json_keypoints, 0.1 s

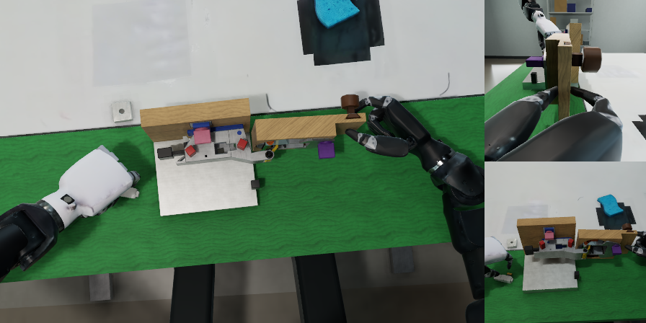R 507 -168 86, -2 100 -1, 100 2 1, 13, tips 6 99 171, 8 132 184, -6 94 121, -25 98 124, -43 98 120. L 414 215 75, -10 -9 -99, 64 -77 1, 28, tips 5 116 163, 5 168 168, 14 113 108, 34 116 106, 51 119 104. Camera 306 23 1218, 13 -1 -99, -5 -100 0
{"right": {"points": [509.9, -287.7, 87.0, 490.7, -168.1, 86.0, 523.7, -167.3, 86.3], "thumb": [6.5, 98.8, 171.0], "index": [8.5, 132.3, 184.1], "middle": [-6.4, 94.3, 120.6], "ring": [-24.6, 97.7, 123.8], "little": [-42.9, 98.4, 120.0]}, "left": {"points": [425.5, 226.4, 193.8, 428.8, 196.7, 75.1, 398.5, 233.5, 74.7], "thumb": [4.6, 116.3, 162.8], "index": [5.2, 167.8, 167.9], "middle": [13.9, 112.7, 108.3], "ring": [34.5, 115.7, 106.2], "little": [51.2, 119.4, 104.3]}}

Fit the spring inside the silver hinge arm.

{"right": {"points": [509.5, -287.7, 86.2, 497.0, -167.9, 85.7, 517.0, -167.5, 85.8], "thumb": [6.5, 99.1, 170.8], "index": [8.5, 131.8, 183.9], "little": [-42.9, 98.4, 119.9]}, "left": {"points": [430.6, 255.0, 182.8, 436.2, 213.7, 67.1, 395.5, 249.6, 65.0], "thumb": [4.6, 116.6, 162.7], "index": [5.2, 167.0, 167.9]}}
